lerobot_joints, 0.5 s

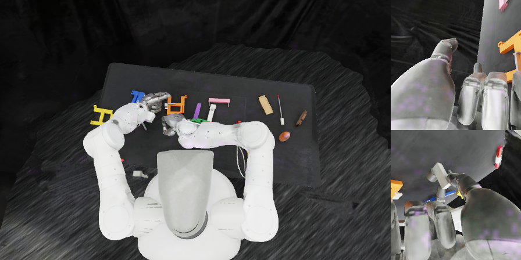R joints 86 -8 -29 86 -60 -20 -33, 414 145 102, -9 43 -90, -99 -10 5, 14, tips -41 -84 195, -41 -105 196, -24 -78 98, -3 -82 92, 18 -87 80. L joints 92 -22 -70 58 51 18 15, 593 135 108, 24 -97 -9, 50 20 -85, 52, tips -50 63 200, -49 125 200, -25 75 101, -5 78 96, 15 80 86. Camera 42 -27 1288, 30 1 -96, 2 -100 -1
{"right_j1.pos": 86.2, "right_j2.pos": -8.3, "right_j3.pos": -28.7, "right_j4.pos": 86.3, "right_j5.pos": -59.6, "right_j6.pos": -19.7, "right_j7.pos": -33.0, "right_grip.pos": 15, "right_thumb_x.pos": -40.7, "right_thumb_y.pos": -84.2, "right_thumb_z.pos": 195.1, "right_index_x.pos": -40.6, "right_index_y.pos": -105.2, "right_index_z.pos": 195.8, "right_middle_x.pos": -23.6, "right_middle_y.pos": -78.0, "right_middle_z.pos": 98.2, "right_ring_x.pos": -2.6, "right_ring_y.pos": -81.6, "right_ring_z.pos": 91.8, "right_little_x.pos": 17.5, "right_little_y.pos": -86.7, "right_little_z.pos": 80.2, "left_j1.pos": 91.8, "left_j2.pos": -21.9, "left_j3.pos": -69.6, "left_j4.pos": 58.2, "left_j5.pos": 51.2, "left_j6.pos": 18.1, "left_j7.pos": 15.1, "left_grip.pos": 55, "left_thumb_x.pos": -50.1, "left_thumb_y.pos": 63.1, "left_thumb_z.pos": 199.6, "left_index_x.pos": -49.2, "left_index_y.pos": 124.9, "left_index_z.pos": 199.8, "left_middle_x.pos": -25.4, "left_middle_y.pos": 74.9, "left_middle_z.pos": 100.6, "left_ring_x.pos": -5.2, "left_ring_y.pos": 77.6, "left_ring_z.pos": 96.0, "left_little_x.pos": 15.2, "left_little_y.pos": 80.4, "left_little_z.pos": 85.8}

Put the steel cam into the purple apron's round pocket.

{"right_j1.pos": 90.0, "right_j2.pos": -11.2, "right_j3.pos": -29.1, "right_j4.pos": 91.4, "right_j5.pos": -51.7, "right_j6.pos": -24.7, "right_j7.pos": -35.3, "right_grip.pos": 0, "right_thumb_x.pos": -40.8, "right_thumb_y.pos": -84.1, "right_thumb_z.pos": 195.1, "right_index_x.pos": -40.6, "right_index_y.pos": -105.2, "right_index_z.pos": 195.8, "right_middle_x.pos": -23.6, "right_middle_y.pos": -78.0, "right_middle_z.pos": 98.2, "right_ring_x.pos": -2.7, "right_ring_y.pos": -81.7, "right_ring_z.pos": 91.8, "right_little_x.pos": 17.5, "right_little_y.pos": -86.7, "right_little_z.pos": 80.2, "left_j1.pos": 91.8, "left_j2.pos": -21.9, "left_j3.pos": -69.6, "left_j4.pos": 58.2, "left_j5.pos": 51.2, "left_j6.pos": 18.1, "left_j7.pos": 15.1, "left_grip.pos": 58, "left_thumb_x.pos": -49.9, "left_thumb_y.pos": 63.5, "left_thumb_z.pos": 199.6, "left_index_x.pos": -49.2, "left_index_y.pos": 124.9, "left_index_z.pos": 199.8, "left_middle_x.pos": -25.4, "left_middle_y.pos": 74.9, "left_middle_z.pos": 100.5, "left_ring_x.pos": -5.2, "left_ring_y.pos": 77.6, "left_ring_z.pos": 96.0, "left_little_x.pos": 15.2, "left_little_y.pos": 80.5, "left_little_z.pos": 85.7}
